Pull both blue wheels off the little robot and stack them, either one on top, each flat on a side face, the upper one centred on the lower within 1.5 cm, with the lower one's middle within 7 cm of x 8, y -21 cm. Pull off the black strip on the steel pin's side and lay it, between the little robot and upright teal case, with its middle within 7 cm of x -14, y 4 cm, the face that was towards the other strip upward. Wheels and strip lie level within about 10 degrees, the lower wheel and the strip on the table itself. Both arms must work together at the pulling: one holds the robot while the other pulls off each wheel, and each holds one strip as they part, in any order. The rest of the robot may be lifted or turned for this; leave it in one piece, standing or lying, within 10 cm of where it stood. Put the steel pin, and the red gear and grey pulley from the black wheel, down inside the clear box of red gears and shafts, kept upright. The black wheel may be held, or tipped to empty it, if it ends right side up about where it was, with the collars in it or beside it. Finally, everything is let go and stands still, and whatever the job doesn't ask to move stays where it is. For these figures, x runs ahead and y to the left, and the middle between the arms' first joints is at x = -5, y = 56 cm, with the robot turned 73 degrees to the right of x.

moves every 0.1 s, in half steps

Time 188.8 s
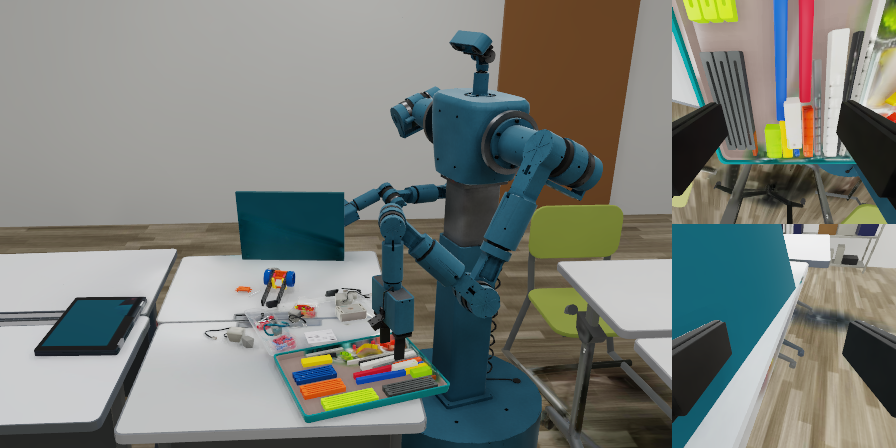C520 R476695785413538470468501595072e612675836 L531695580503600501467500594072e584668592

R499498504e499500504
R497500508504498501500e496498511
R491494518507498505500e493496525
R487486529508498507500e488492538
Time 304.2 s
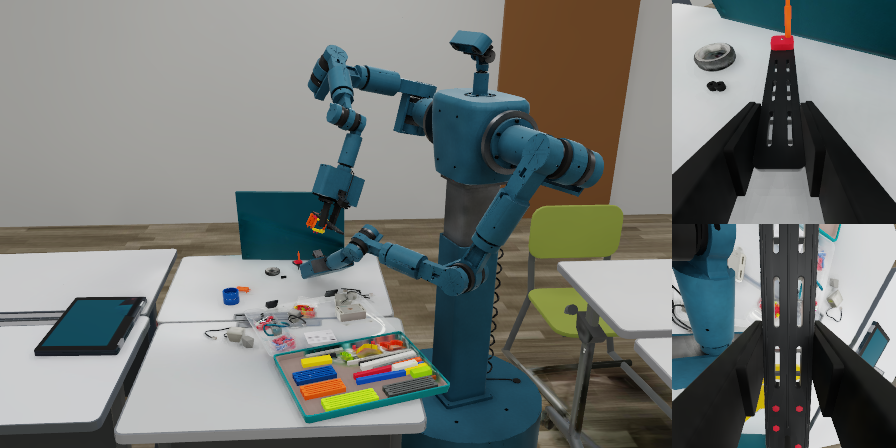C520 R491653674470588464426455450024e496547764 L478708720459553574588500548024e576671628

L500508513e492494504
hold
hold
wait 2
L499502502
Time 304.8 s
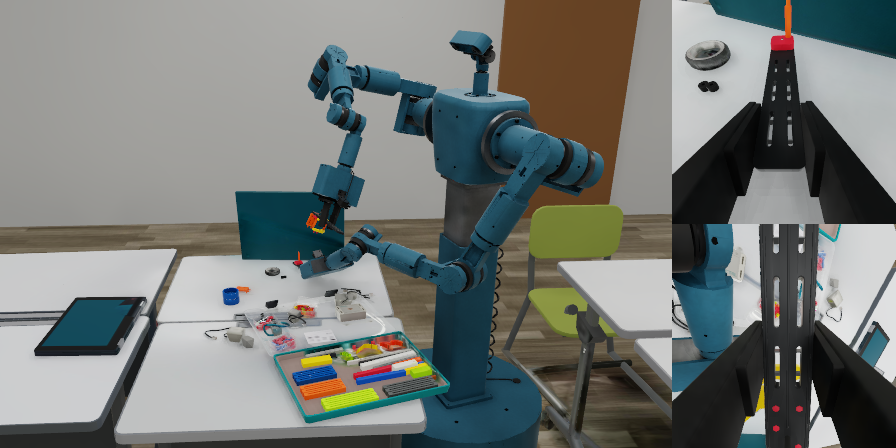C520 R491653674470588464426455450024e496547764 L478709721460554574588499548024e575671628

L500508500
L500510500
L500512500
L500506500499500502514
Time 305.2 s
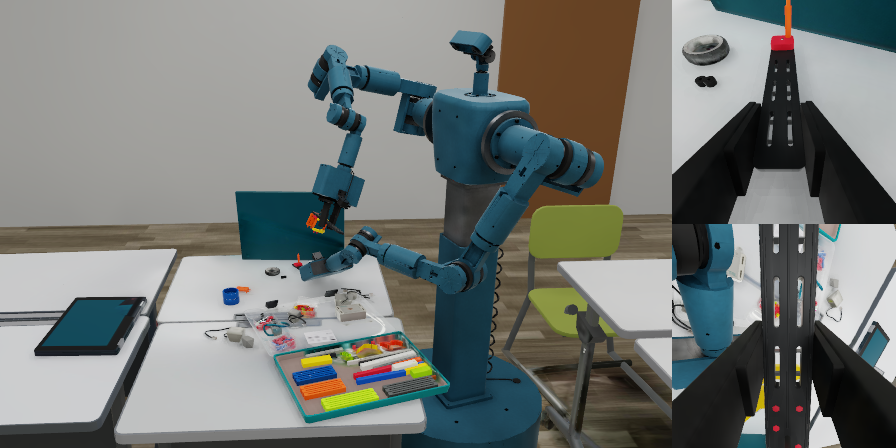C520 R491653674470588464426455450024e496547764 L478711721459554574587499548025e575671628

L500502500499500502513
L500502500500500500509
hold
hold
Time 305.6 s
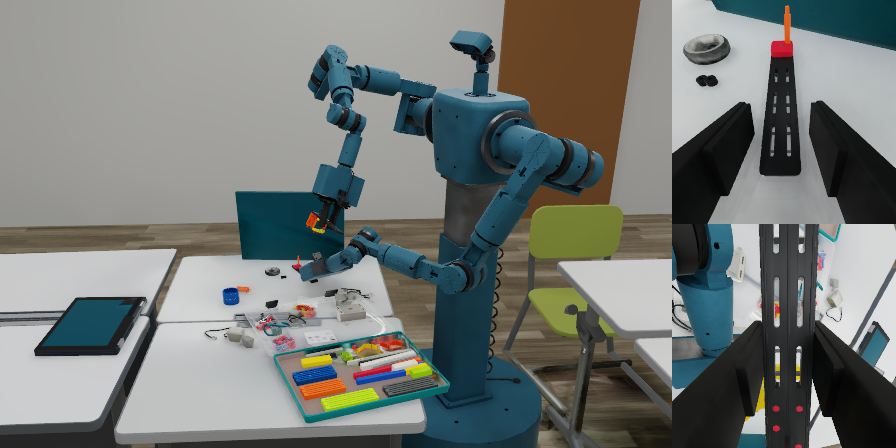C520 R491653674470588464426455450024e496547764 L478711721459554574587500549036e575671628

hold
L503490497
L505482493
L522466493
L539452493
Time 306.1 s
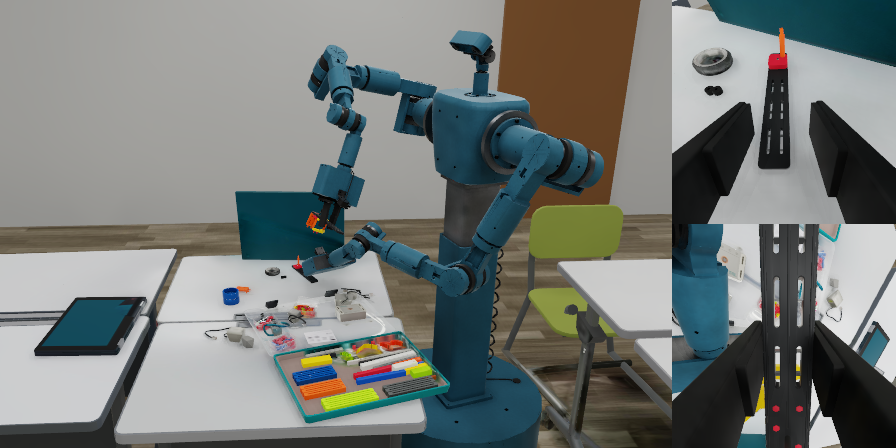C520 R491653674470588464426455450024e496547764 L481705720459554574588500548036e578672627

L558444498
L571440502
L580438503
L580436503
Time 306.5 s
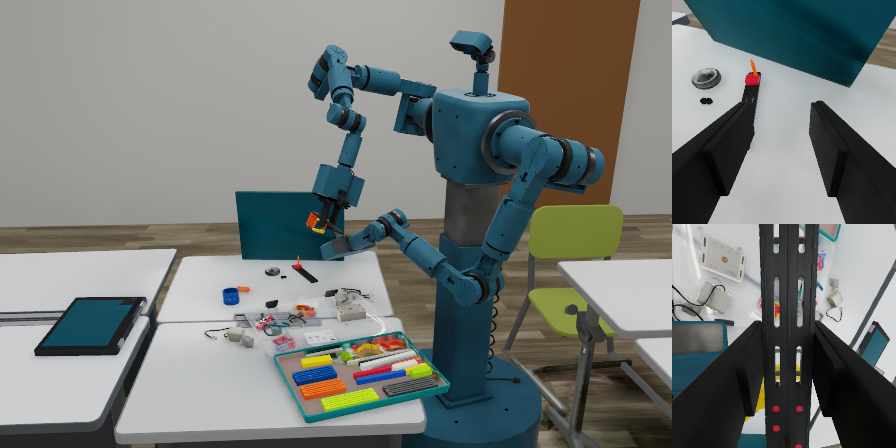C520 R491653674470588464426455450024e496547764 L497691721459554574588500548036e586678625

L561452501
L544466503
L522482504e516508514
L506496502e510504514
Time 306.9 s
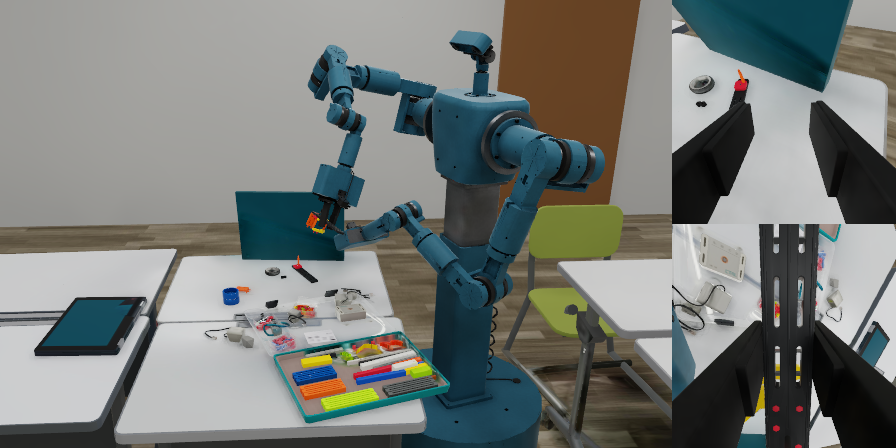C520 R491653674470588464426455450024e496547763 L505685721459554574588500548036e590680626

hold
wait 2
R496502501e498504499
R489508500504498501490e494510498
R482516502508496501490e493518495
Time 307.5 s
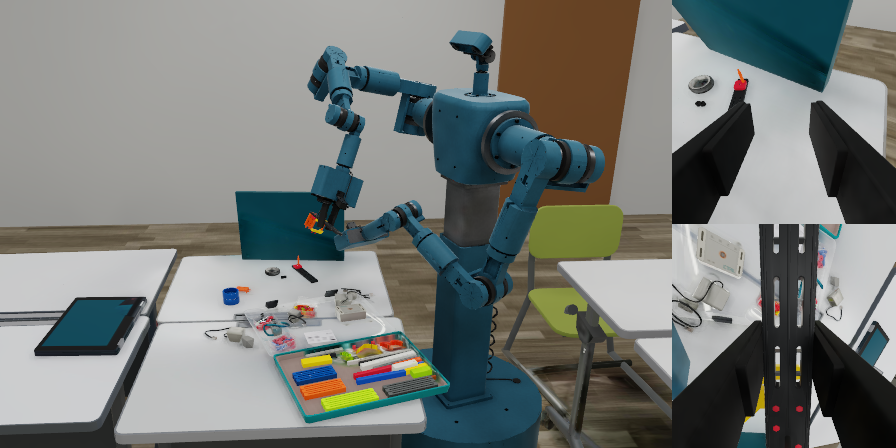C520 R489654675470589465427455448024e495549763 L505685721459554574588500548036e590680626

R474526501508494501490e489524494
R467532503510492502490e485532495
R461542507515488501490e483540494
R460548511517486500490e484544492
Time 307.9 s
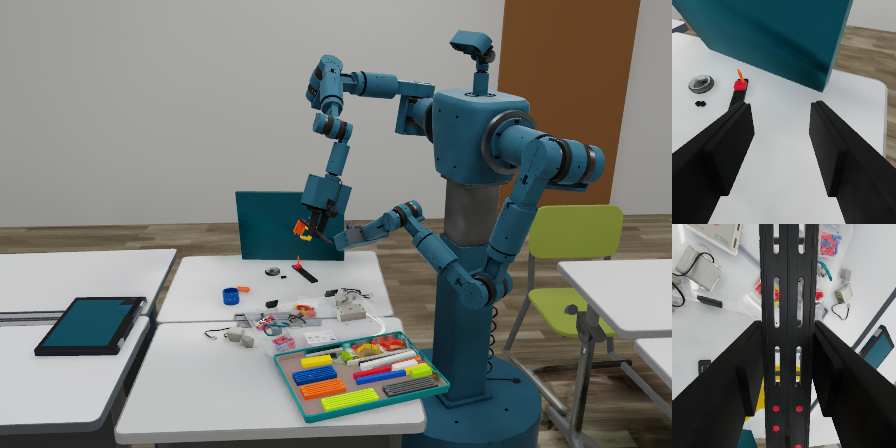C520 R482661676471591471432460438024e492556762 L505685721459554574588500548036e590680626

R457554514517486500490e484548492
R457560519518486498490e484554492
R460564524520484497490e484558492
R461568524518482496490e486560493
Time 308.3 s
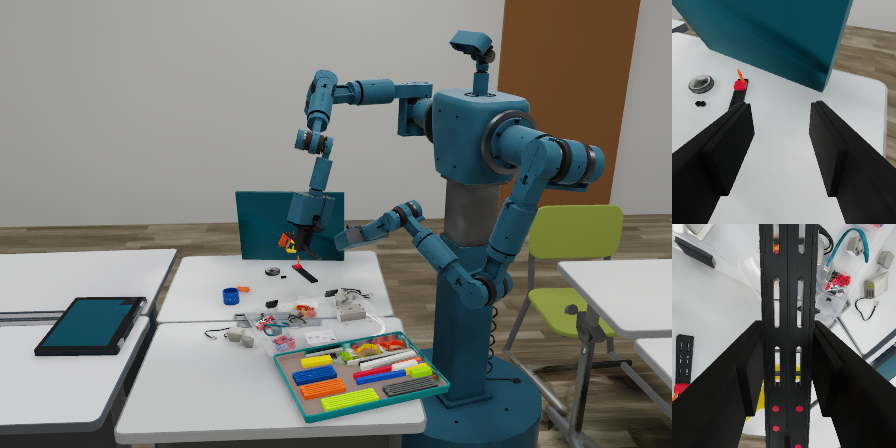C520 R472674680475595482441470425024e489567760 L505685721459554574588500548036e590680626

R465570526519480494490e488560493
R468572531520482492490e489560494
R476572532516482491490e491558497
R479570535516480491490e492558497
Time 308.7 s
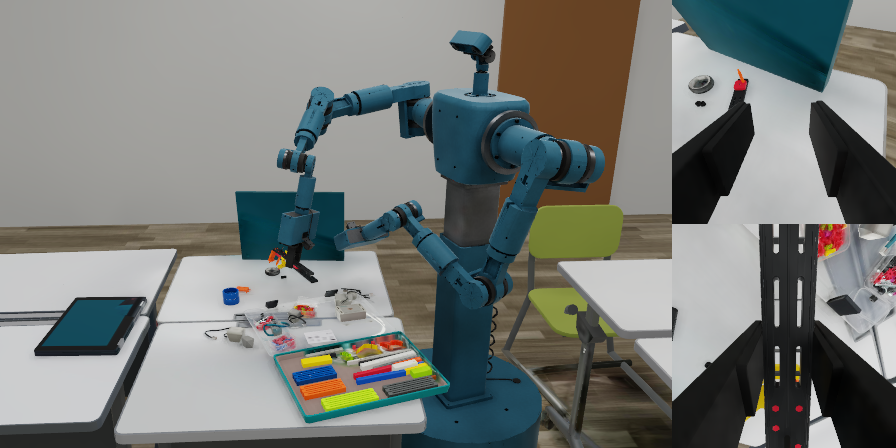C520 R465689687483598492453485413024e487580759 L505685721459554574588500548036e590680626

R483564534514480490490e494554498
R488560534512484490490e496550499
R491552531510486491490e499544497
R493546525507486492490e499538497
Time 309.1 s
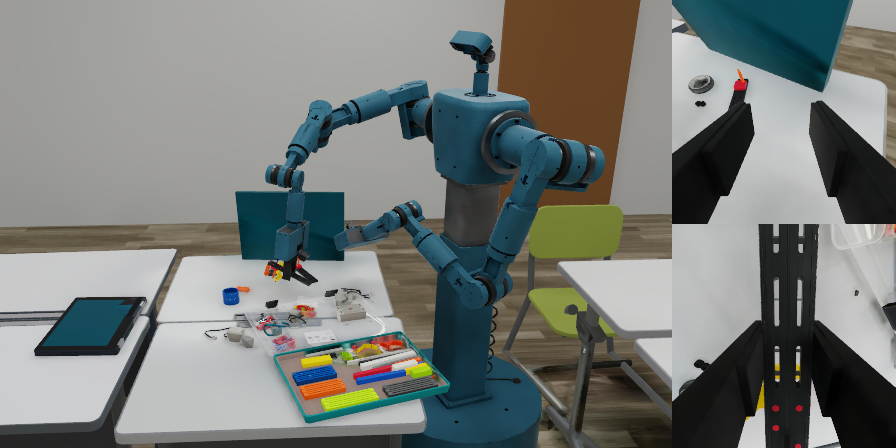C520 R463701693490600499464495407024e486590758 L505685721459554574588500548036e590680626

R496540522507490492490e501534498
R498526516506494496490e501524498
R498516510503496497490e500514500
R499506502e500504500
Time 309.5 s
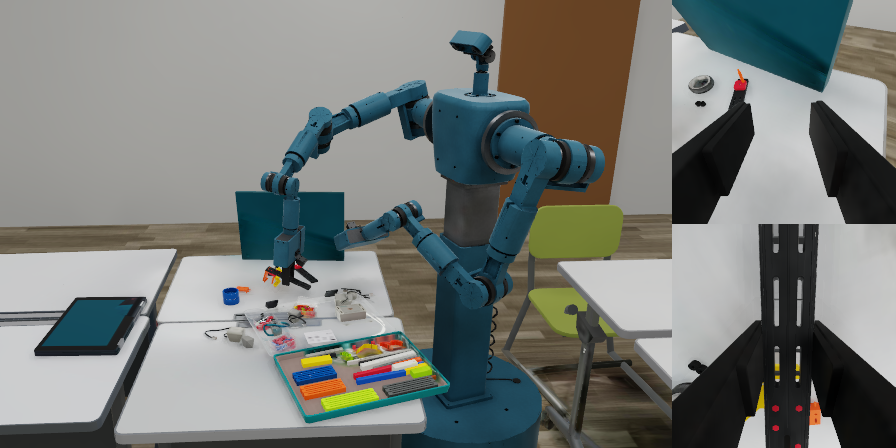C520 R462706697493600502468500405024e486594758 L505685721459554574588500548036e590680626

hold
hold
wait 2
R502506501
R500512500
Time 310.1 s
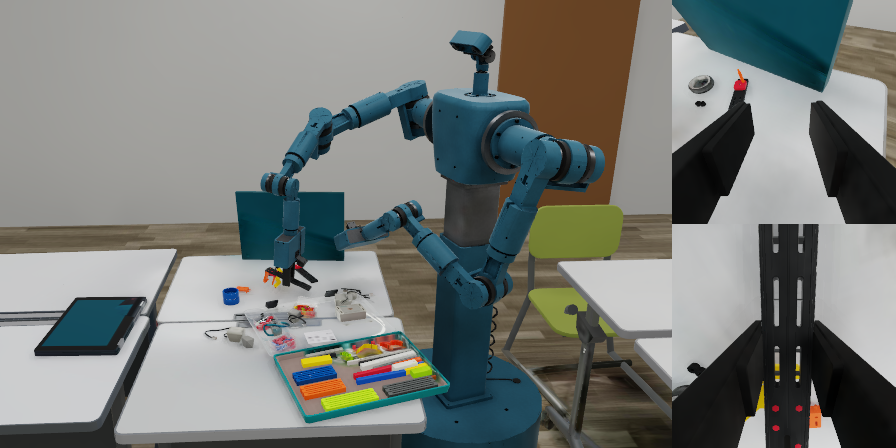C520 R462707697494600502468500405024e486595758 L505685721459554574588500548036e590680626

R500516500
R500516500
R500508500500500500516
R500502500500500500516
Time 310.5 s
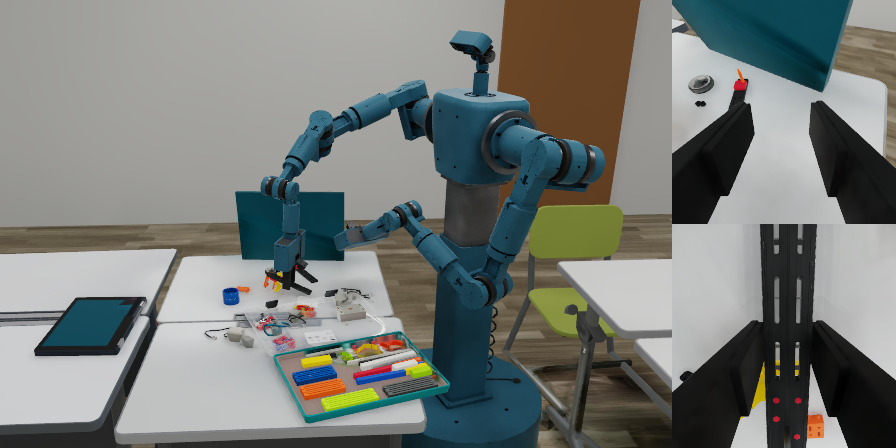C520 R462709697494600502468500405033e486597758 L505685721459554574588500548036e590680626

R500500500500500500511
hold
hold
hold
R500490500
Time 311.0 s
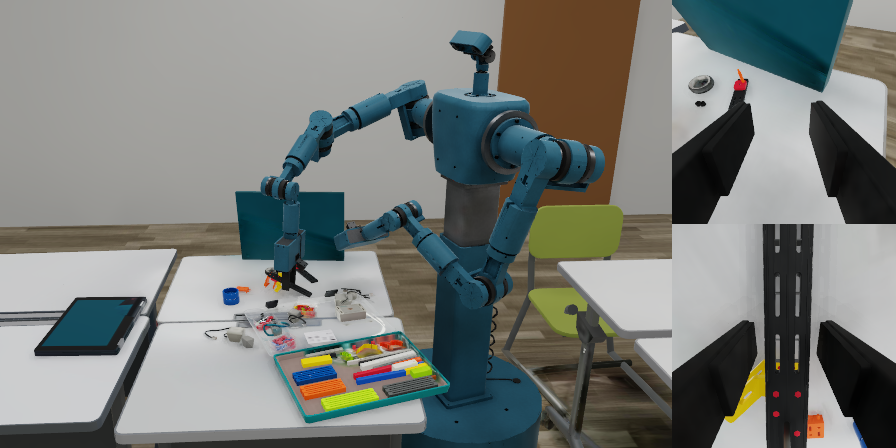C520 R462709697494600502468500405039e486596758 L505685721459554574588500548036e590680626

R500482500
R504466501
R507452505
R510434512
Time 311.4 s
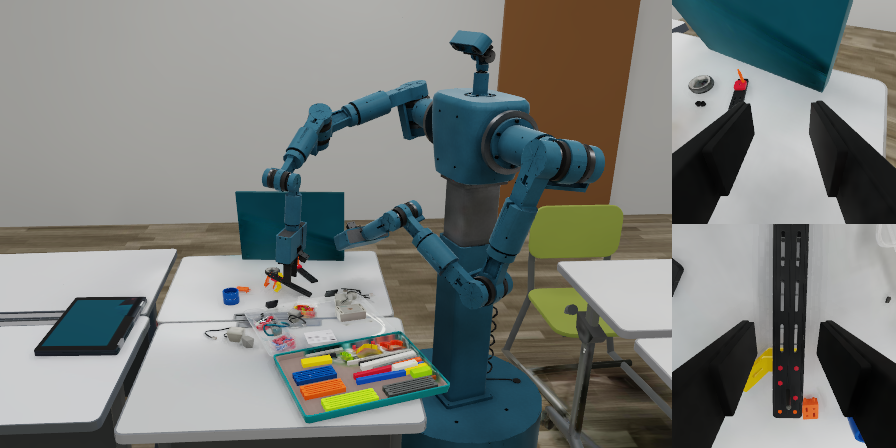C520 R464701697494600502469500405039e485590759 L505685721459554574588500548036e590680626

R518426519
R515440516
R510454512
R504478506
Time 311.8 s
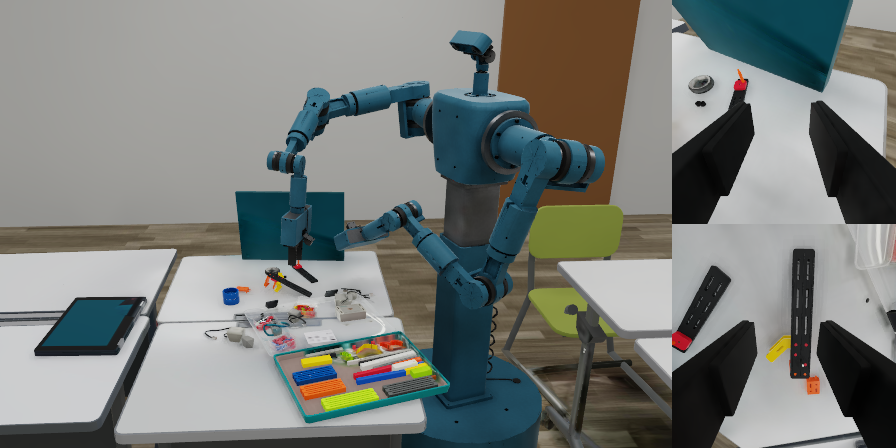C520 R467690700494600502469500405039e484580764 L505685721459554574588500548036e590680626

R497494501
hold
hold
hold
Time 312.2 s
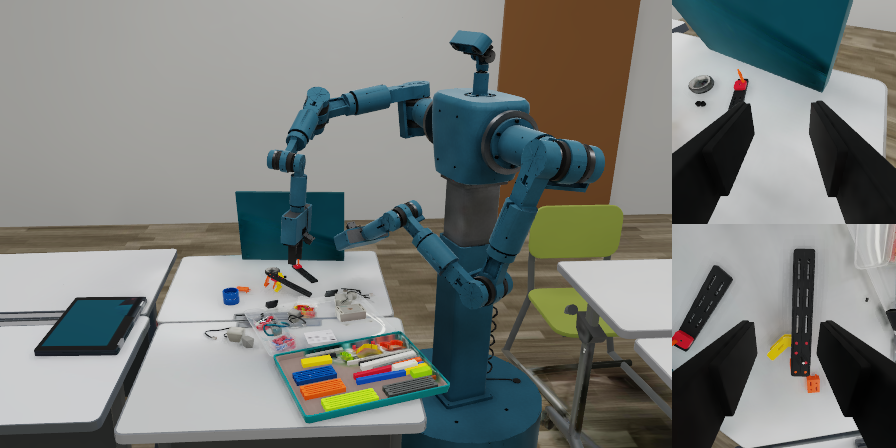C520 R467689700494600502469500405039e483579764 L505685721459554574588500548036e590680626

hold
hold
hold
hold
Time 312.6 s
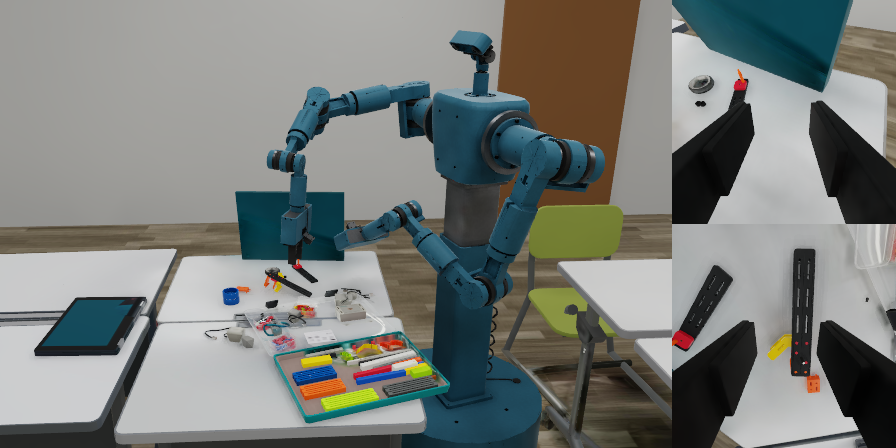C520 R467689700494600502469500405039e483579764 L505685721459554574588500548036e590680626

hold
hold
hold
hold
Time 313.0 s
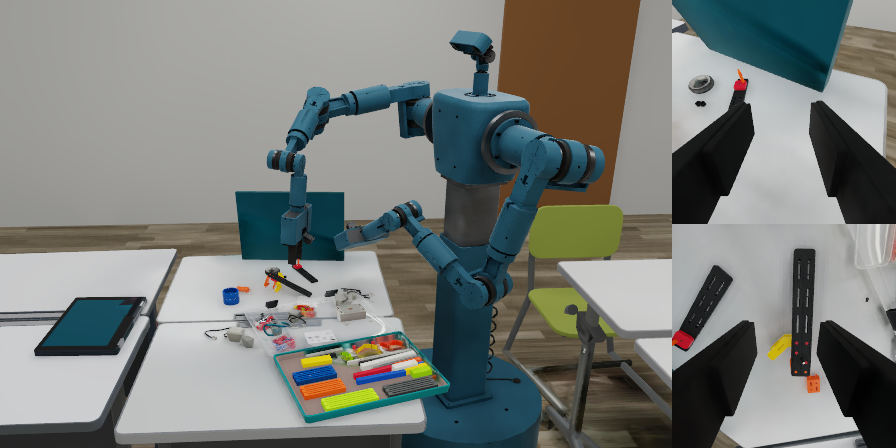C520 R467689700494600502469500405039e483579764 L505685721459554574588500548036e590680626

done
